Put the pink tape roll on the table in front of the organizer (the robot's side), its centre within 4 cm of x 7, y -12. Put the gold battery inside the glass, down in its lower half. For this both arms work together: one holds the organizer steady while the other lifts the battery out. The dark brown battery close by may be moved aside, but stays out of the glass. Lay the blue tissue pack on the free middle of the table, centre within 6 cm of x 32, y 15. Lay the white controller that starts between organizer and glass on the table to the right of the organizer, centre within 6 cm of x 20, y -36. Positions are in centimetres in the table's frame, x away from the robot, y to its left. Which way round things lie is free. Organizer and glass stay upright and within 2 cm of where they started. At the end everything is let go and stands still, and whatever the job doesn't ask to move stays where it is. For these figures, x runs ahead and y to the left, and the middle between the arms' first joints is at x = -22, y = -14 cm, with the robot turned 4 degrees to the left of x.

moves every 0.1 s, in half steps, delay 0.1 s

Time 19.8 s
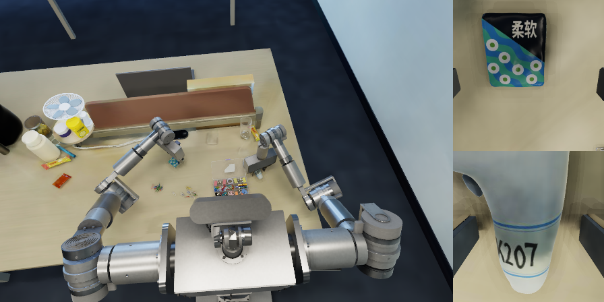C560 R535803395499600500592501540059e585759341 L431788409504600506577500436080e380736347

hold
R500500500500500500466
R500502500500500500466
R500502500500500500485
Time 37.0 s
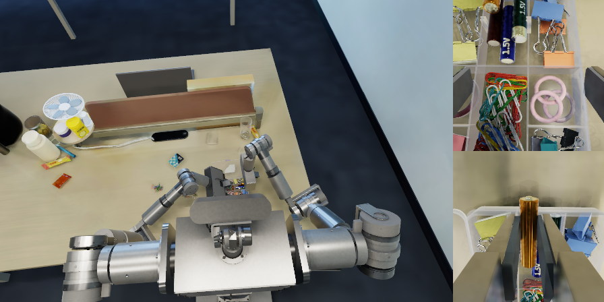C560 R520798378500600499514499401009e571761331 L504800369564576509513500401064e404772309

hold
hold
R500500500500500500514
R500500500500500500507
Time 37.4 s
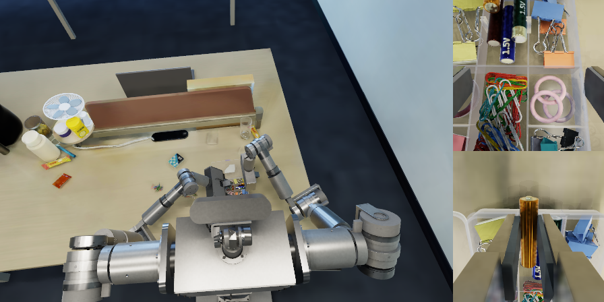C560 R520799378500600499514499401013e571761332 L504800369564576509513500401064e404772309

R500500500
hold
R502502500498500524500
R504502500495500548500
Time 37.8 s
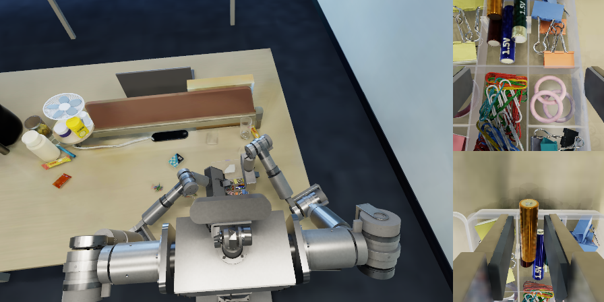C560 R520798378496600499514500401017e572762331 L504800369564576509513500401064e404772309

R516508499490504553500
R516508499490504553500e563538452
R516508499490502551500e558532450
R520510499491502549500
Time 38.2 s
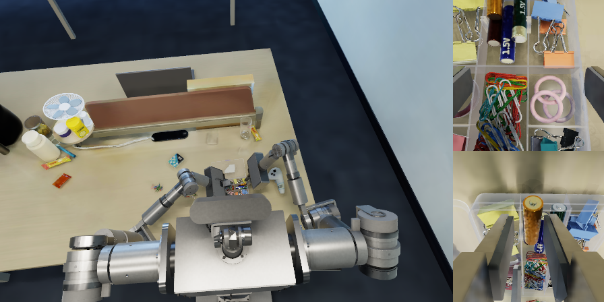C560 R520798378458590494514500401017e583769323 L504800369564576509513500401064e404772309

R512508497494502530500
R508508497496502506500
hold
hold
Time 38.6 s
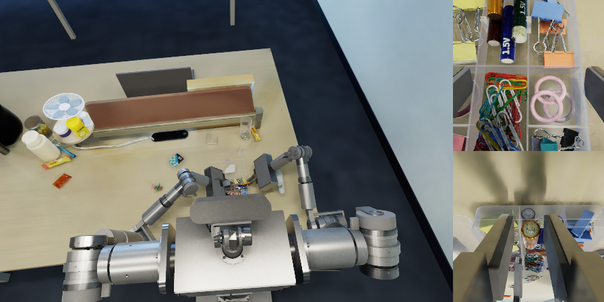C560 R523799378443582492513499401017e588772317 L504800369564576509513500401064e404772309

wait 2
R500500500500500500495
R500500500500500500495
R500500500500500500495
R500500500500500500495
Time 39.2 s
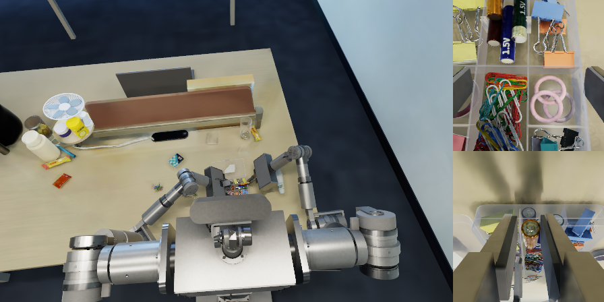C560 R523799378443582492513499401012e588772317 L504800369564576509513500401064e404772309

R500500500500500500495
R500500500500500500495
R504476500504496498495
R506450500506490496507
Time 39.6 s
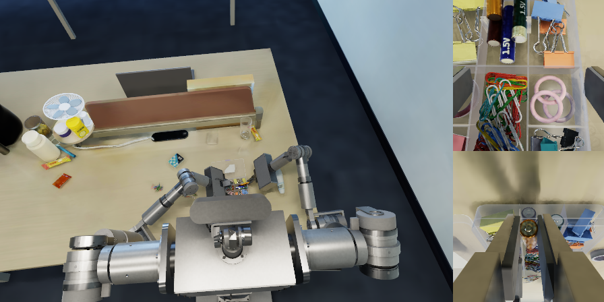C560 R523799378443582491514499401009e588772318 L504800369564576509513500401064e404772309

R505434512510484495500
R504430522514482495500
R503432546523468490500
R502438564531454484500
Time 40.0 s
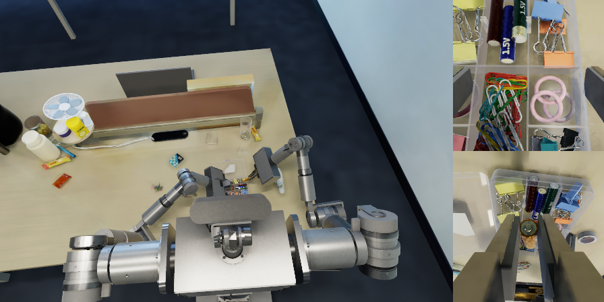C560 R524786381448585491528506404010e588767328 L504800369564576509513500401064e404772309

R499438578533452482500 L500500500500500500516
R498442582533452482500 L500500500500500500516
R498442584533452482500 L500500500500500500506
R498442584533452482500
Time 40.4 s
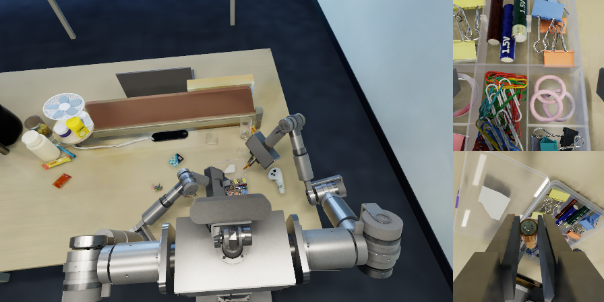C560 R523775395462592495562522424010e587753347 L504800369564576509513500401080e404772309

R498444582533452482500 L502476500
R499446580533452480500e481432551 L502454500
R499452578533452480500e477440541 L490440499
R491456574531450484500 L476440498
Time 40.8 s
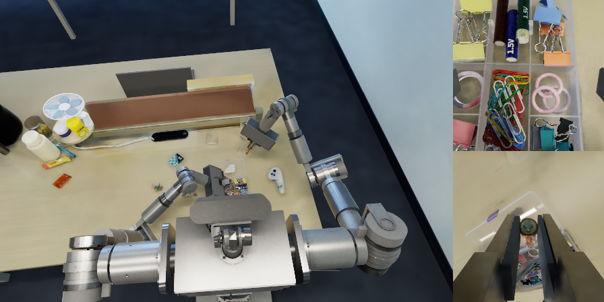C560 R524765412475596507587526459010e586739360 L502796369563577509514500401080e404771311

R495462580531454484500 L458454497
R498464586531456484500 L444466496
R498472594531454482500e467464512 L448478494
R497478602531454482500e440478496 L456482497
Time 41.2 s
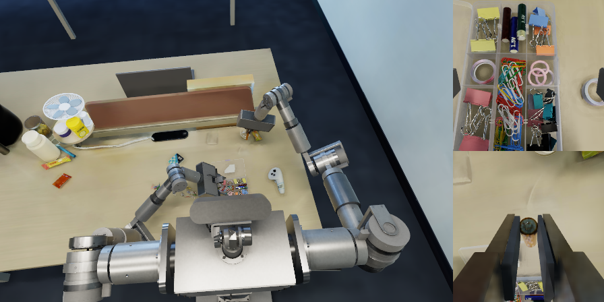C560 R523758430482596522598519499010e584729366 L494786368564577508513500401080e399770312

R486490593529452486500 L470488498
R486498589529452484500 L480492499
R494520566517468487500 L492496499
R489538539502484494500
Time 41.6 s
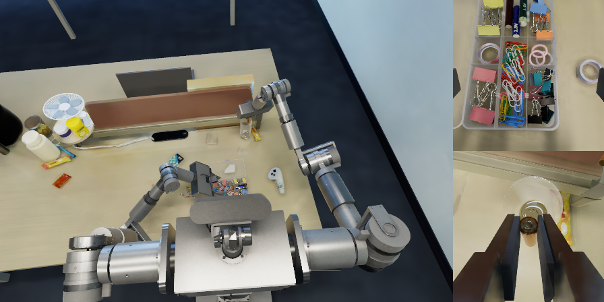C560 R522757450483592536594503535010e575725365 L489784367564577509513500401080e395770312

R493546522496494496500
R490546505494498498500
R494534502
R498522502
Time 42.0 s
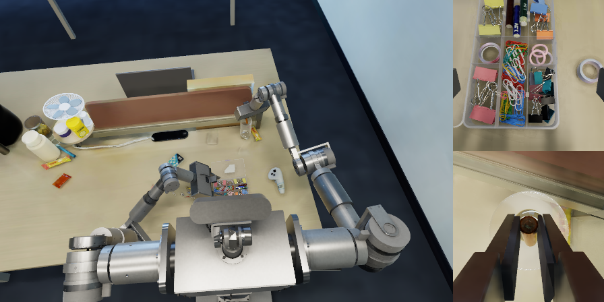C560 R520766454484593534592501540010e570724364 L489784367564577509513500401080e395770312

R500510500
hold
hold
hold
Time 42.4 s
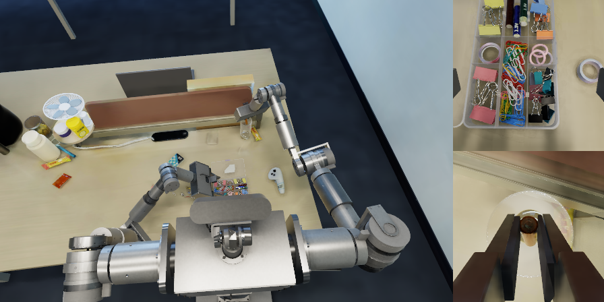C560 R520767454484593534592501540010e570724364 L489784367564577509513500401080e395770312

hold
R500516500496500498500
R502534500492500497500
R500538498492500499500
R498534498494500500500
R498534500
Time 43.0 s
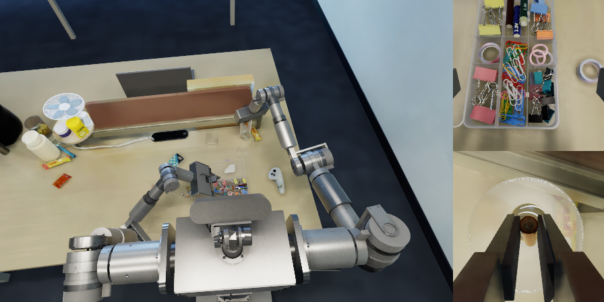C560 R521774454486594530592501540010e568723363 L489784367564577509513500401080e395770312

R496532498496500498500
R498530500
R494530500496500500500
R500524500e480486495
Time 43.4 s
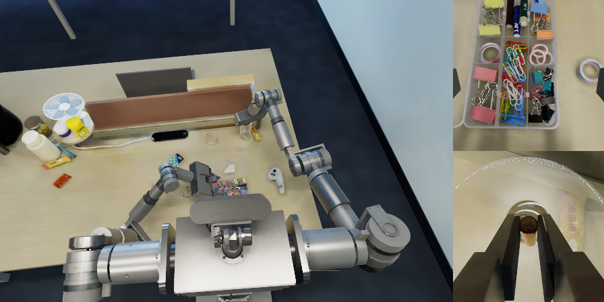C560 R521781455488595528592500540010e566723363 L489784367564577509513500401080e395770312

R494516496496500500500
R492508495
hold
hold
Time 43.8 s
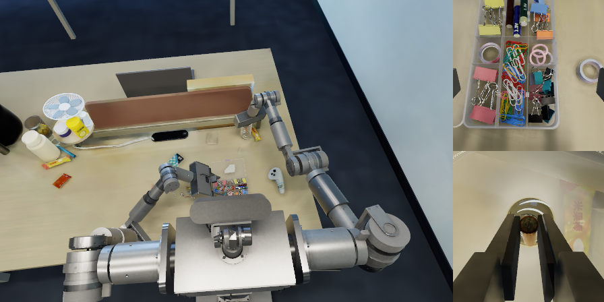C560 R521784454488596526592500540010e564721362 L489784367564577509513500401080e395770312

hold
R500500502500500500514
hold
R500500500500500500496
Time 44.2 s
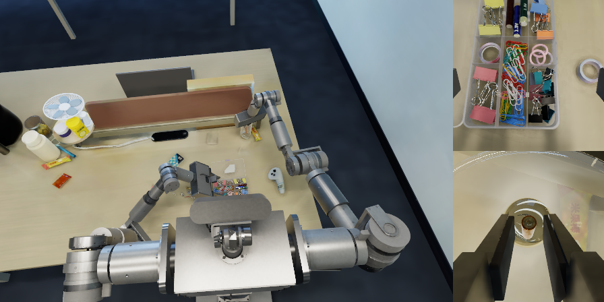C560 R521783454488596527592500540018e563721362 L489784367564577509513500401080e395770312

R500500500500500500494
hold
hold
hold
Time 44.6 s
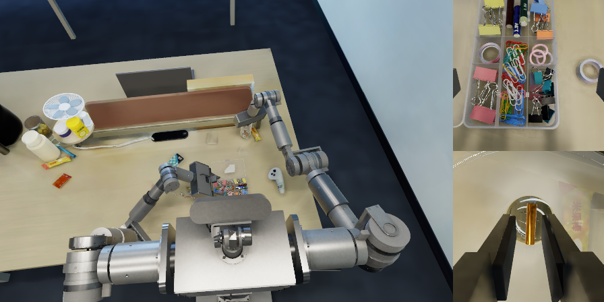C560 R521784454488596526592500540014e563721362 L489784367564577509513500401080e395770312

hold
R500490500
R498478500504500502500
R500464498506498502500
R502460494506500502500
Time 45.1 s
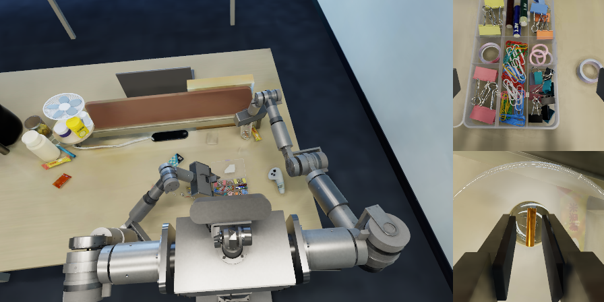C560 R521780454487595528592501540014e563722362 L489784367564577509513500401080e395770312

R502444496508500503500
R500432494510500505500
R509434479510500505500
R517444459510500505500
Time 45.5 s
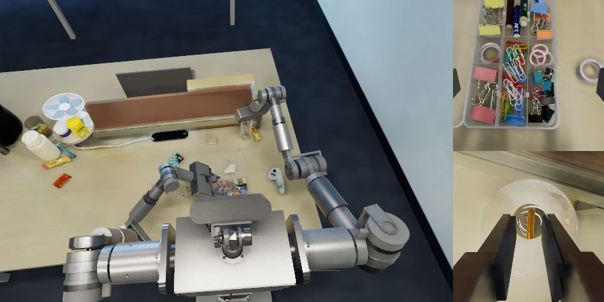C560 R521770453485594532592501539014e563725360 L489784367564577509513500401080e395770312

R519464457508500503500
R517478461506500502500e521540485
R512488473e524526496
R515494487
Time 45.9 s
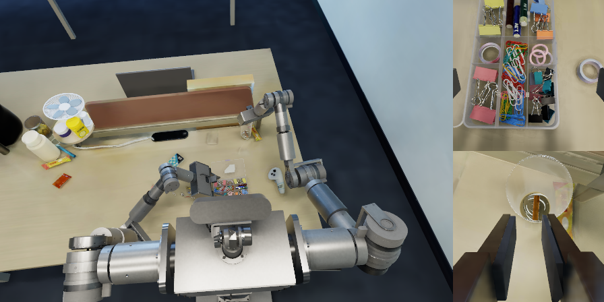C560 R524760444482591537591501541014e564734355 L489784367564577509513500401080e395770312

R506498494
hold
hold
hold
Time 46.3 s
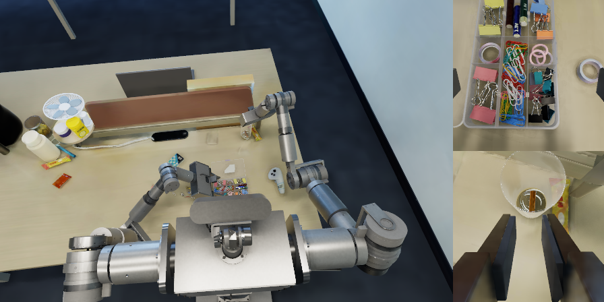C560 R525760442483591538591501540014e566736355 L489784367564577509513500401080e395770312

hold
hold
hold
hold
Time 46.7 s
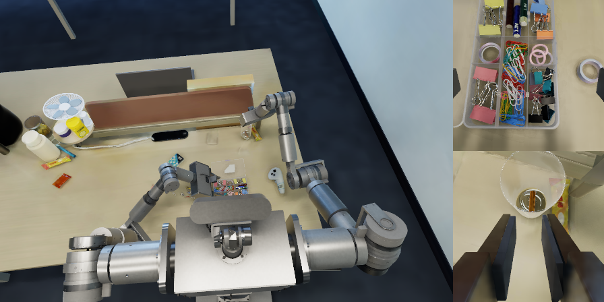C560 R525760442483591538591501540014e566736355 L489784367564577509513500401080e395770312

hold
hold
hold
hold
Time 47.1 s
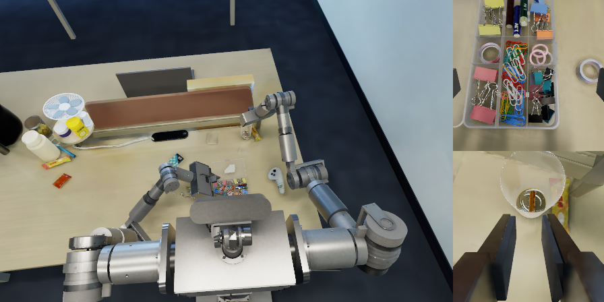C560 R525760442483591538591501540014e566736355 L489784367564577509513500401080e395770312

hold
hold
hold
hold
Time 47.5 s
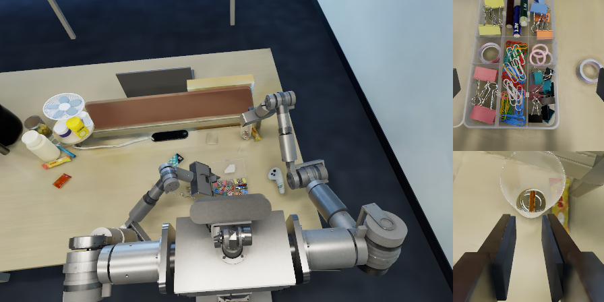C560 R525760442483591538591501540014e566736355 L489784367564577509513500401080e395770312

done
